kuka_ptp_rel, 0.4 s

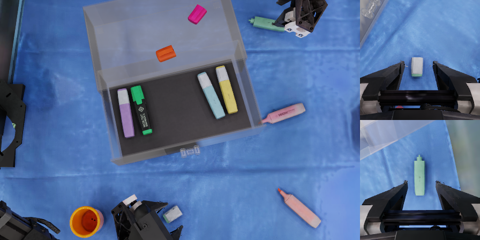R joints -53 7 40 35 27 -69, 257 -192 59, 11 45 -89, 98 -21 2, 47. L joints -42 28 17 61 53 -120, -190 44 39, 42 -58 -70, -82 -58 -1, 47. Camera -166 1 782, 23 3 -97, 1 -100 -3

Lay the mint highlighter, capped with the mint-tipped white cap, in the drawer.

R: PTP_REL {A1 -0.01, A2 0.12, A3 0.05, A4 0.38, A5 -0.11, A6 -0.64}
R: GRIP(48.0)
L: GRIP(48.5)
